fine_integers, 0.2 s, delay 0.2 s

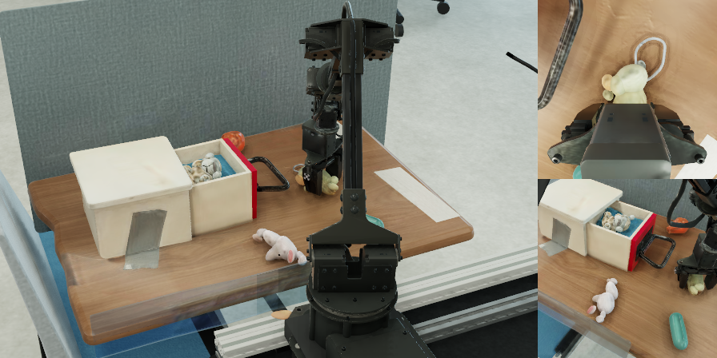R 364 -127 20, 0 0 -100, 55 -84 0, 50. Camera -651 341 725, 79 -29 -53, -34 -94 1
36375,-12655,1963,30059,9003,22,5024

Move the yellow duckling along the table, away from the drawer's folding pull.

36272,-12800,1702,29973,8982,30,3289
